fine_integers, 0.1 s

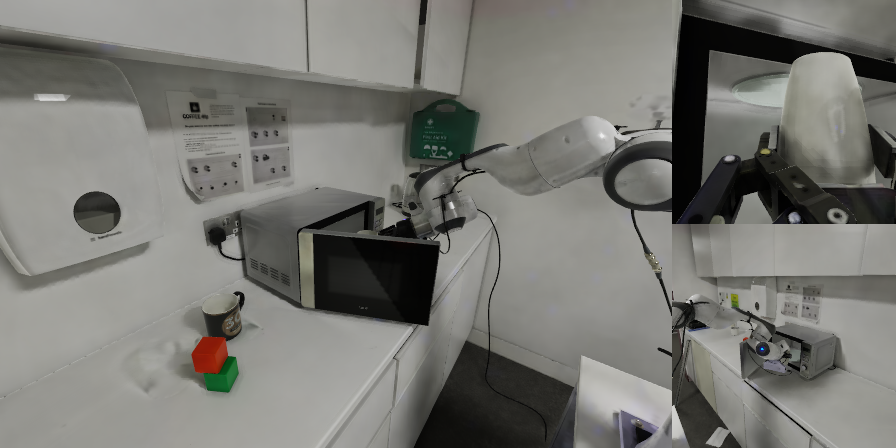R 777 -47 134, 79 39 -47, -45 89 0, 67. Camera 301 697 549, 60 -72 -36, -77 -64 0
77698,-4730,13400,-4832,20198,2826,6708

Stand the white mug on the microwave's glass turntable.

77965,-4748,13943,-4609,20249,2698,2744
